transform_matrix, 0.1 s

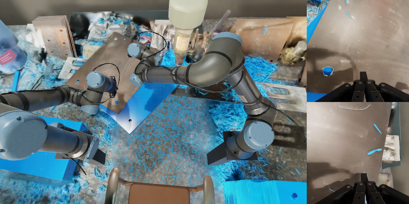R 625 52 54, 60 -18 -78, 74 -22 63, 1. L 330 243 83, 41 -5 -91, 91 1 41, 1. Camera -228 -15 1005, 45 2 -89, 1 -100 -2
right matrix: 0.287 0.744 0.603 0.625 0.958 -0.222 -0.181 0.052 -0.001 0.630 -0.777 0.054; gripper: 0.001
left matrix: 0.014 0.913 0.408 0.330 0.999 0.006 -0.048 0.243 -0.046 0.408 -0.912 0.083; gripper: 0.001

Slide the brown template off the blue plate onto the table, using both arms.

right matrix: 0.378 0.721 0.581 0.591 0.926 -0.294 -0.238 0.025 -0.001 0.628 -0.778 0.056; gripper: 0.000
left matrix: -0.090 0.920 0.381 0.368 0.993 0.114 -0.040 0.303 -0.080 0.374 -0.924 0.089; gripper: 0.000
